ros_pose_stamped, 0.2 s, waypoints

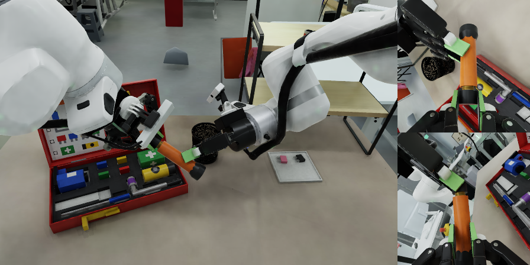R 361 32 167, -44 89 -14, 66 22 -71, 26. L 374 105 208, 30 -41 -86, -69 53 -49, 26. Camera -83 26 582, 79 -4 -61, -2 -100 3
right_pose: {position: {x: 0.3605, y: 0.0321, z: 0.1667}, orientation: {x: -0.617, y: -0.435, z: -0.099, w: 0.648}}
right_gripper: {position: 0.0261}
left_pose: {position: {x: 0.3744, y: 0.1052, z: 0.2076}, orientation: {x: -0.410, y: 0.873, z: -0.259, w: 0.051}}
left_gripper: {position: 0.0262}

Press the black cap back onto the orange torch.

right_pose: {position: {x: 0.3608, y: 0.0333, z: 0.1681}, orientation: {x: -0.616, y: -0.435, z: -0.100, w: 0.649}}
right_gripper: {position: 0.0000}
left_pose: {position: {x: 0.3715, y: 0.0983, z: 0.2035}, orientation: {x: -0.410, y: 0.874, z: -0.258, w: 0.049}}
left_gripper: {position: 0.0005}
